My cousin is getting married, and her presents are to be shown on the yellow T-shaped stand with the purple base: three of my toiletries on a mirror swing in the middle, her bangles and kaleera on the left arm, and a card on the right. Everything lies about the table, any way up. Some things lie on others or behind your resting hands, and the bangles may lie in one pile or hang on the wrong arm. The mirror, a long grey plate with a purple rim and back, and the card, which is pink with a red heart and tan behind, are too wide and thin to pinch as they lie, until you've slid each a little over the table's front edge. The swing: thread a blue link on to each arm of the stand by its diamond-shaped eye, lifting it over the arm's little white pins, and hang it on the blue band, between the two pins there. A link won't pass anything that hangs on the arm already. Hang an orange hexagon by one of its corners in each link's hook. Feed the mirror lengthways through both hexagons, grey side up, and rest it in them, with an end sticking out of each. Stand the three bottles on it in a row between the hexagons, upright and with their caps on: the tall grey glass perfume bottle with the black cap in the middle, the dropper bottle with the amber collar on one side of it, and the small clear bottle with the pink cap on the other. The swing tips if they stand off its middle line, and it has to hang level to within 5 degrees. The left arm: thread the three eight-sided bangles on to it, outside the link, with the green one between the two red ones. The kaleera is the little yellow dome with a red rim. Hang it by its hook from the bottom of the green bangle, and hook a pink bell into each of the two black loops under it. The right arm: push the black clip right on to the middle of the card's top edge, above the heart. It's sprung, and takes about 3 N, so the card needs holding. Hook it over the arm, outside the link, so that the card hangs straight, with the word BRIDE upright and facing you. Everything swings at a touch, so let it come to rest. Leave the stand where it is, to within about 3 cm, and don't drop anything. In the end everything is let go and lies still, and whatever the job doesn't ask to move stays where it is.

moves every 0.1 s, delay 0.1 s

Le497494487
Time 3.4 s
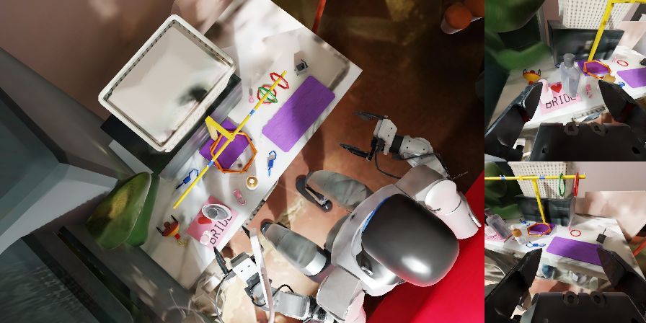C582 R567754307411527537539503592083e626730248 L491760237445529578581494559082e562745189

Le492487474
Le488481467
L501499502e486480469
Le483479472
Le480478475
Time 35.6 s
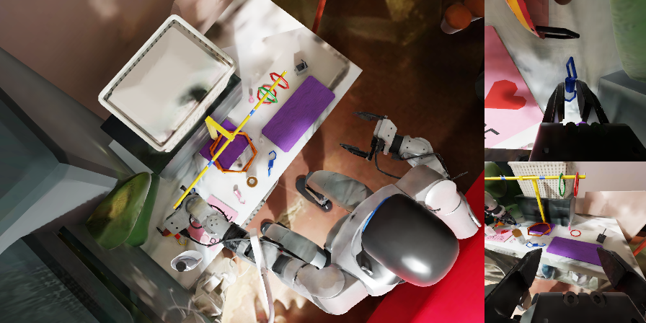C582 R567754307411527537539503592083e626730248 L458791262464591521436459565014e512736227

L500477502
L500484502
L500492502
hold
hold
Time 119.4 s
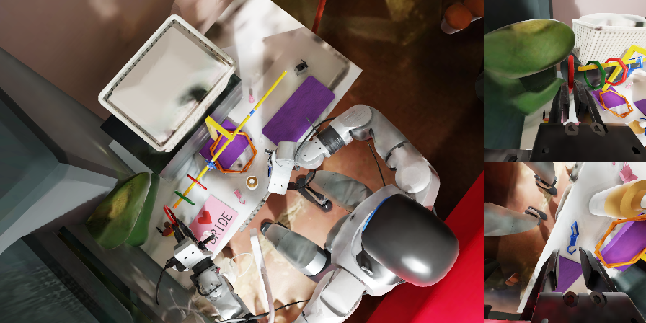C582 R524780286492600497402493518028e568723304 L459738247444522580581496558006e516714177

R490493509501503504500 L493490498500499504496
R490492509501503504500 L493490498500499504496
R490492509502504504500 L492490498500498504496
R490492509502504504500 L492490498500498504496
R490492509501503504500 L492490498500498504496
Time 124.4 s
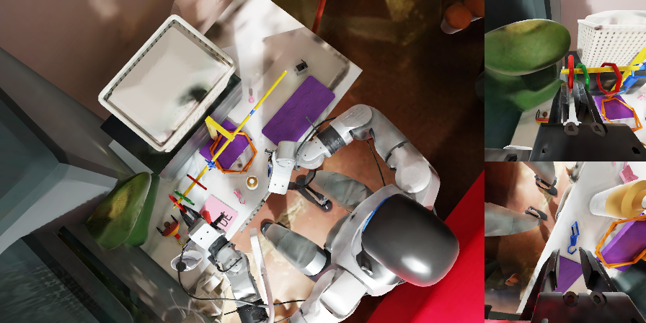C582 R524780286492600497402493519028e568723304 L463740255430522568569499572006e515720181

R489492508501502504500 L501505501500501500509
R489492508501502504500 L502503501500501499505
R490493509501503504500 L502503501
R490492509502504504500 L502503501
R490492509502504504500 L502503501
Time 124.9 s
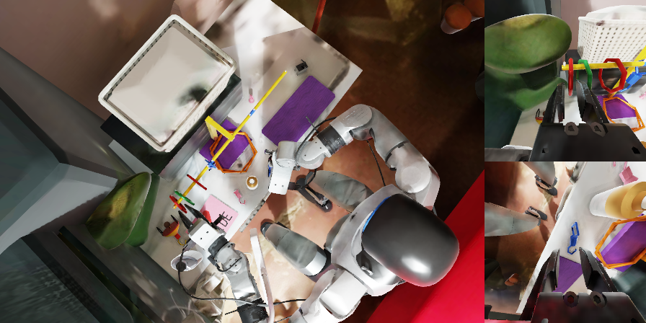C582 R524780286492600496402493518028e568723304 L463741254430522568569500572014e515721181

R490492509502503504500 L507501496
R489492508501502504500 L512500491
R489493508501502504500 L514496491
R489493509502503504500 L509494497
R490492509502504504500 L507495498
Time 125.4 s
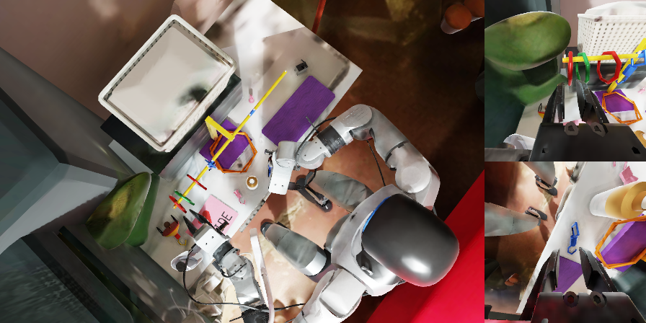C582 R524780286492600496402493518028e568723304 L466741251430523568570501572014e517719178

R490492509502504504500 L507497496
R490492509502503504500 L508498495
R490492509501502504500 L507497496
R489492509501502504500 L507498496
R489492508501503504500 L507498495
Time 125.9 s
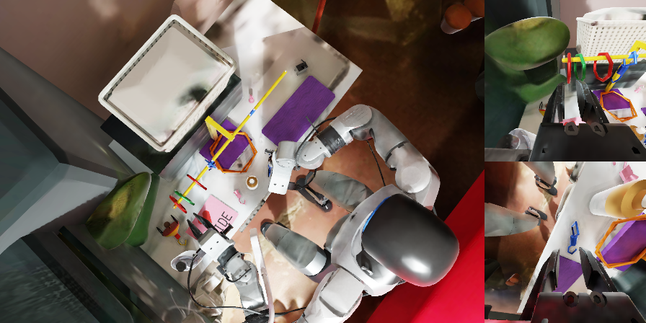C582 R524780286492600497402493518028e568723304 L469740249430522568570501572014e518716176

R490492509502504504500 L506498497
R490492509502504503500 L503499499
R490492508501503504500
R489492508501503504500 L501502500
R489492509502503504500 L501502500
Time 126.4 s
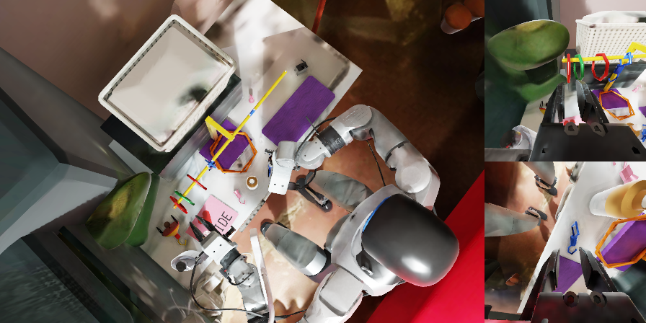C582 R524780286492600497402493519028e568723304 L470739248430521568570501571014e519714175

R489492509502503504500 L501503500
R489492509502503504500 L501503500
R489492509501503504500 L501503500
R489492509502503504500 L501503500
R489492509501503504500 L501503500
R490492509502503504500 L501503500
R490492509502503504500 L501503500
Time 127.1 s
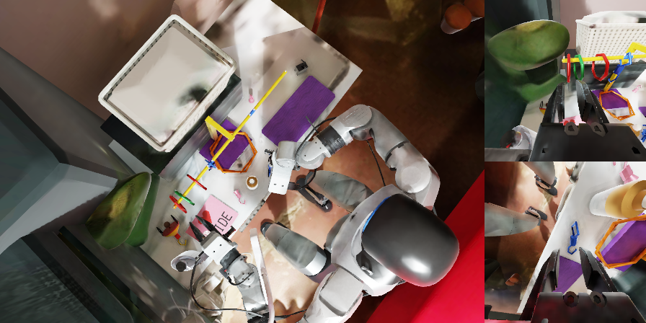C582 R524780286492600497402493518028e568723304 L470739248430521568570501571014e519714175

R490492509502503504500 L501503500
R489492509501503504500 L501502500
R489492509501503504500
R490492509501503504500
R490492509502503504500
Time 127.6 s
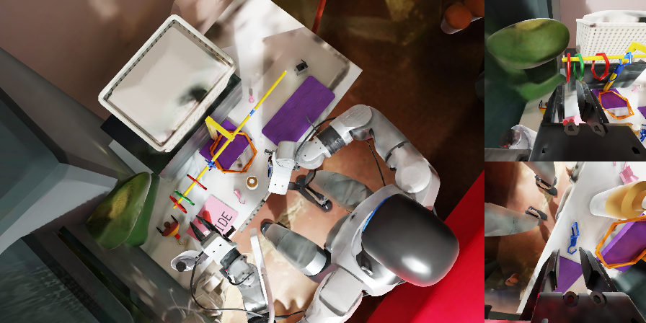C582 R524780286492600497402493518028e568723304 L470739248430522568570500572014e519714175

R490492509502503504500
R490492509502503504500
R489492509501503504500
R489492509501503504500
R491493508501503503500
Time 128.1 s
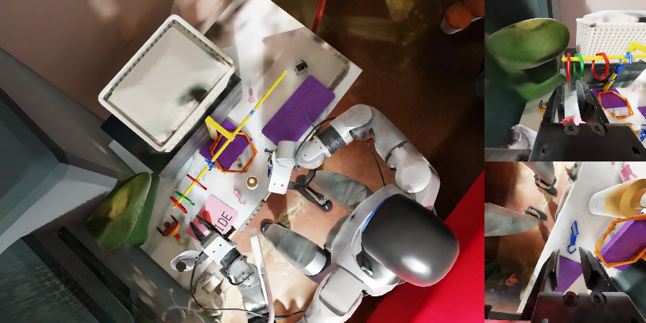C582 R524780286492600497402492519028e568723304 L470739248430522568570500572014e519714175

R492494507501502503500
R492494507501502503500
R492494507501502503500
R492494507502503503500
R492494507502503503500
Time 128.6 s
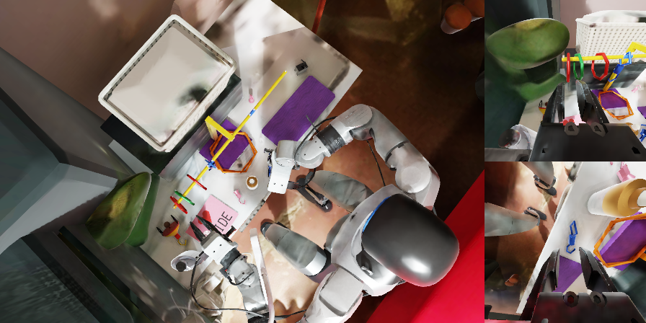C582 R523780286491600497402492519028e568723304 L470739248430522568570500572014e519714175

R494495506501502502500
R494496504
R494496503
R495496504
R495496503
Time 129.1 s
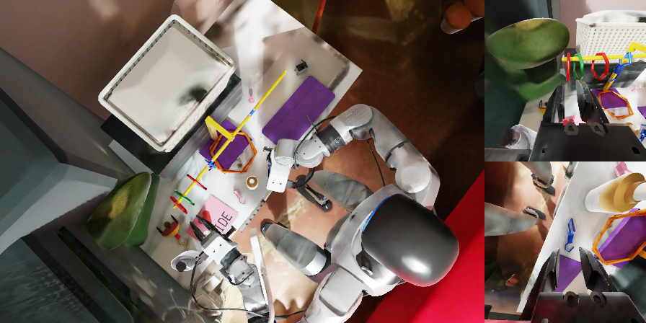C582 R523780287491600498402491520028e568722304 L470739248430522568570500572014e519714175

R495496503
R495496503
R495496503
R495496503
R495496503
R497497503
R498498502
hold
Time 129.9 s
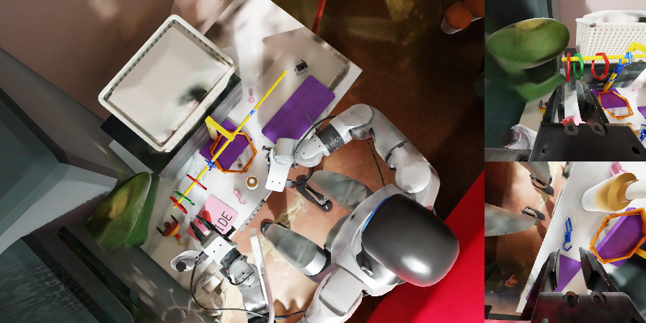C582 R522779288489599498403490521028e567723304 L470739248430522568570500572014e519714175

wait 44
R499512499
R499524499
R499530499500499500500
R501530500
R500524500
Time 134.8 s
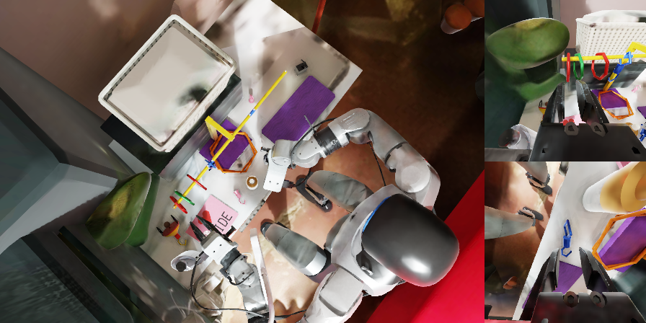C582 R521785288488599498403489521028e567725302 L470739248430522568570500572014e519714175

R501521499
R501513499
R503508499
R503504498500499499472
R503504497500499499472
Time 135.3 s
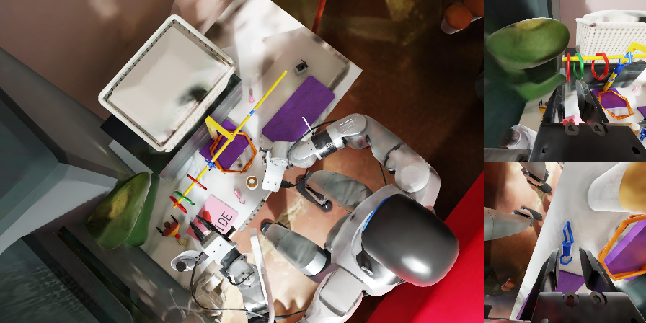C582 R520791289488599498403489521021e566727300 L470739248430522568570500572014e519714175

R503504497500499499486
R503503497500499499487
R503503497500499499487
R503497497
R503489497
R503483497
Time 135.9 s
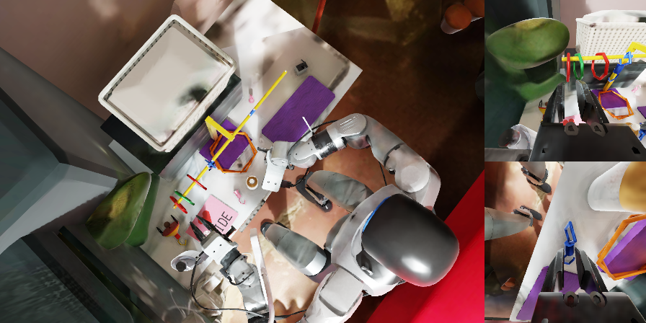C582 R520790289488599499403489520014e567727300 L470739248430522568570500572014e519714175

R501479497
R501486496
R501494496
R501500497
R501500498
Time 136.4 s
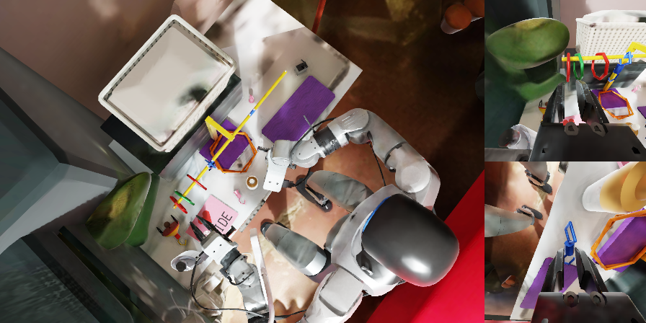C582 R520784288488599499403489519014e567725302 L470739248430522568570500572014e519714175

R501500498
R501500498
R501500498
R501500498
R501500498
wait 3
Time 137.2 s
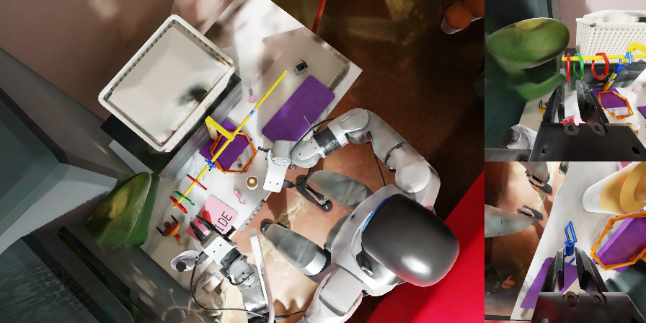C582 R520784288488599499403489519014e567724303 L470739248430522568570500572014e519714175

R503494508498495498490
R506486516496489496490
R506485517495488497490
R504488511495490498490
R503491508496495499490
R502491509496498500490
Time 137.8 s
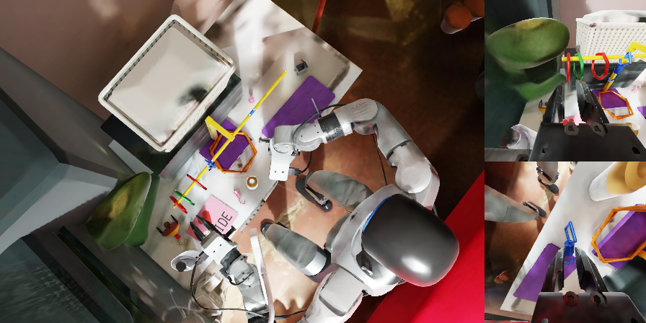C582 R523779294493599493401493508014e570720307 L470739248430522568570500572014e519714175

R502491510496501502490
R502491510495502503490
R502491509495505505490
R502492507494506506490
R501492508493509508490
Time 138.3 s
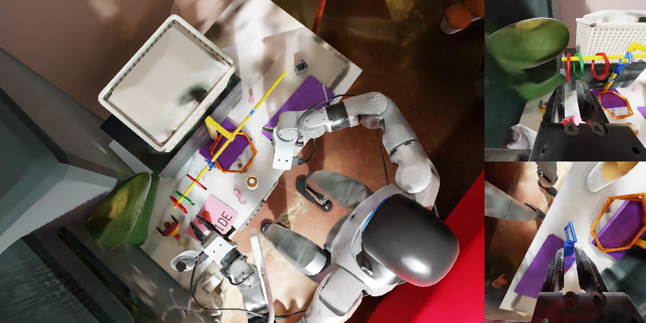C582 R524776299489599488401490511014e574717310 L470739248430522568570500572014e519714175

R500491509493511509490
R500490510493514510490
R499489510492516511490
R499490510492517512490
R499490510492517512490
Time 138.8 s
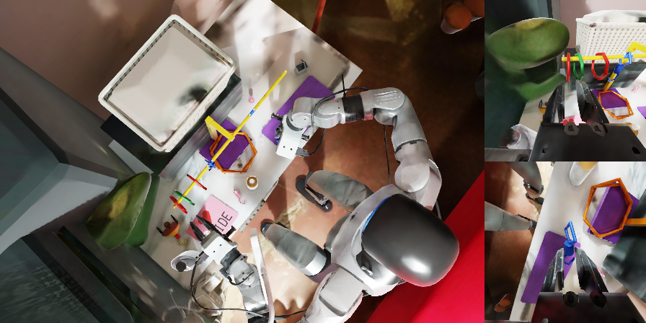C582 R525772304473595482407480531014e583717312 L470739248430522568570500572014e519714175

R499490509493516511490
R498490509494515510490
R498491508495514510490
R499492509495514510490
R500492509495514509490
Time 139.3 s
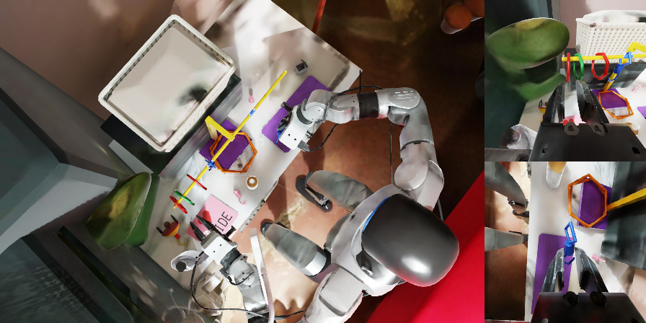C582 R526769308456588482421471554014e591718312 L470739248430522568570500572014e519714175

R499492510494514509490
R499492510494514509490
R500492510495514509490
R500491510495514509490
R501491510495514510490e515508494
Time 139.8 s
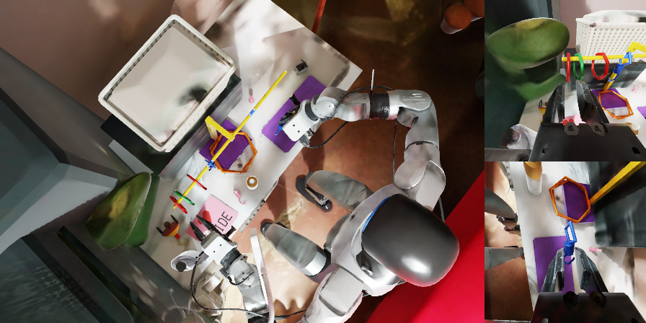C582 R526766311442580486437467571014e598719311 L470739248430522568570500572014e519714175

R501491511495515510490e514509493
R500491511496515510490
R498490511496514510490
R500491510495514509490
R501492510494514509490
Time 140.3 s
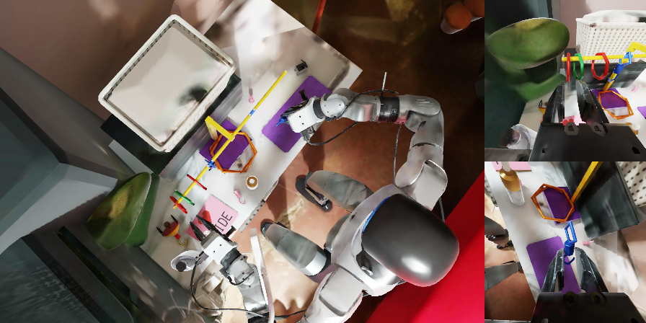C582 R527764316430571495459465584014e603722308 L470739248430522568570500572014e519714175

R501492509494514509490
R500494506497509506490
R500496504499504503490
hold
hold
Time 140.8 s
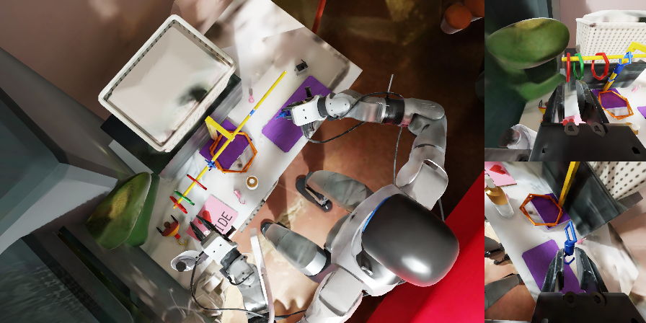C582 R527761318423564501473467591014e606723306 L470739248430522568570500572014e519714175

R502501501
R502501501
R502501501
R502502501
R502502501
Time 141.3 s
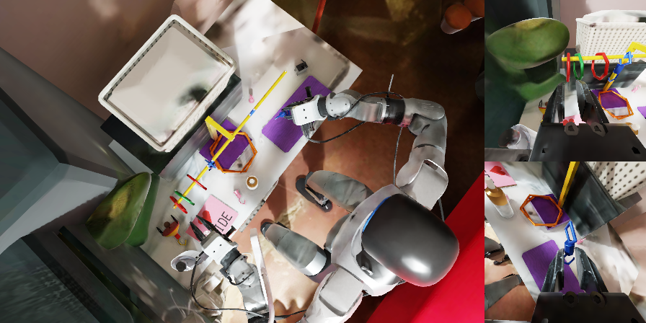C582 R527761318423564501474467591014e606723306 L470739248430522568570500572014e519714175

hold
hold
R501499504498506503490
R502496507496510506490
R501494508495513508490
R500491508495513509490
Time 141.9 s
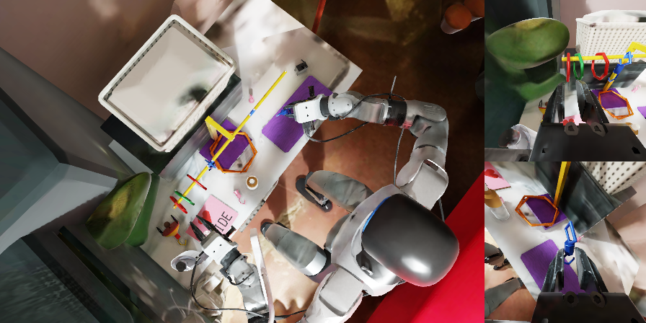C582 R528761320421561506483469593014e607725305 L470739248430522568570500572014e519714175

R500491508495513509490
R501491508495513509490
R500492508495513509490
R500492508495512509490
R501492508495512508490
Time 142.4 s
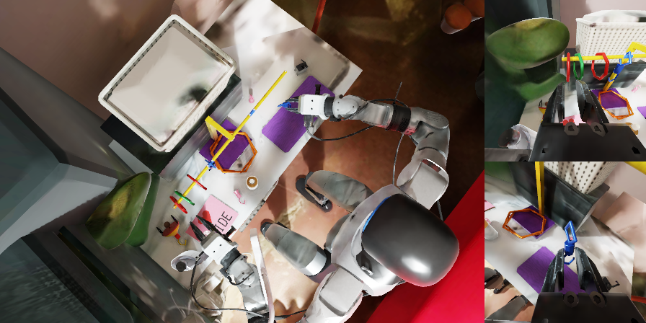C582 R528758324416551518506475597014e610728301 L470739248430522568570500572014e519714175

R501492507495513508490
R501492507495513509490
R501493507495513509490
R502493507495512508490
R501492506495512509490
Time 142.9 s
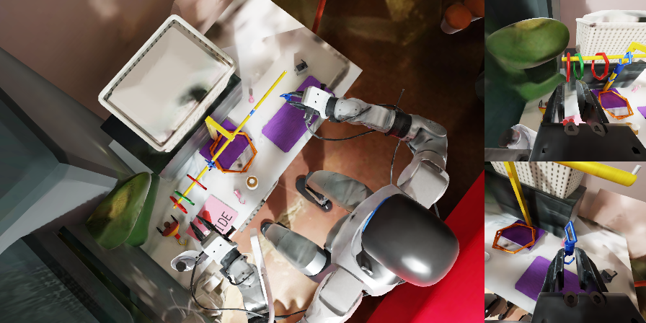C582 R529756329416543533529485594014e610733297 L470739248430522568570500572014e519714175

R502493507495513509490
R502493507494514509490
R502490509494515510490
R502490509494517511490
R502491509494516511490
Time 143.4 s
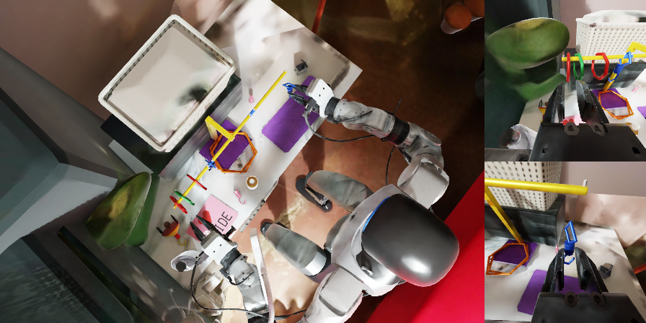C582 R530752334420534549552498586014e609737292 L470739248430522568570500572014e519714175

R501491508495515510490
R500490508497513509490
R498489506498511508490
R498489505499509507490
R497490504500507505490
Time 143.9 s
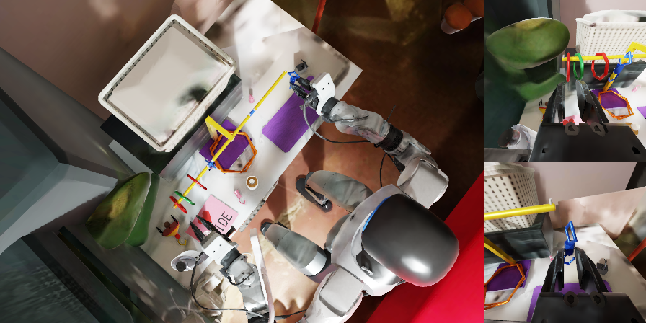C582 R532749339429528565570511571014e605742288 L470739248430522568570500572014e519714175

R496491502501505504490
R495491501502503503490
R494492501503502501490
R494492501504500499490
R491490502508498496490
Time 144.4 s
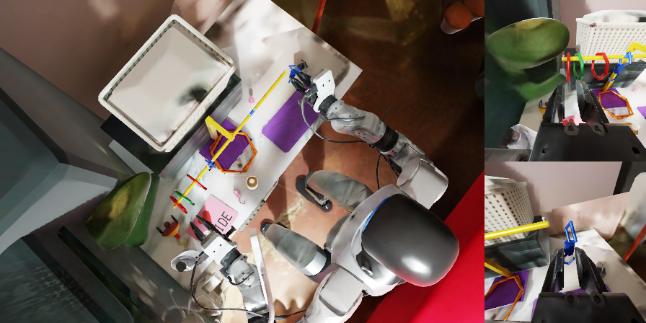C582 R531746342434523572575513565014e602743288 L470739248430522568570500572014e519714175

R489488502512496493490
R491492500509497495490
R494498497504497497490
R495500495
R495500495
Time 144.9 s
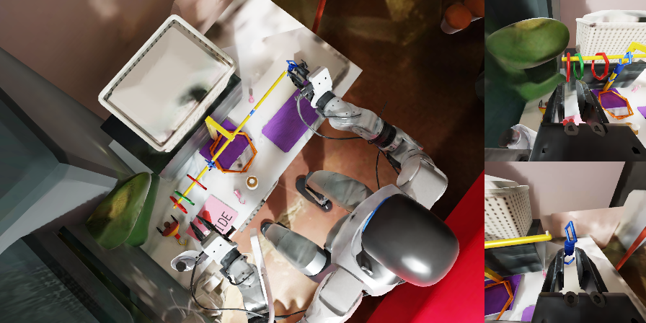C582 R530742344435520573575503566014e601741291 L470739248430522568570500572014e519714175

R495500495
R495499495
R495499495
R495499495
R495499495
R495499495
R495499495
R496499496
R498498498
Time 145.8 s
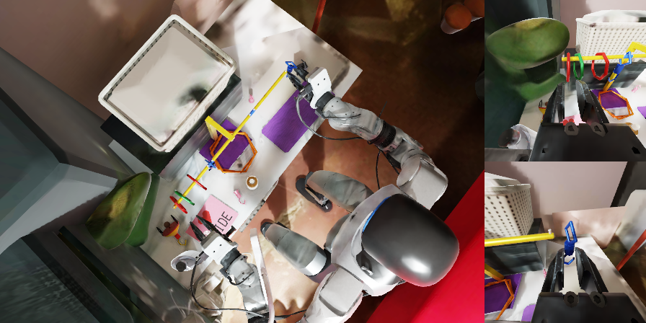C582 R529743343434520572574502567014e600741291 L470739248430522568570500572014e519714175

R499498498
R499499499
hold
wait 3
R497499496501503499490
R494498492502505498490
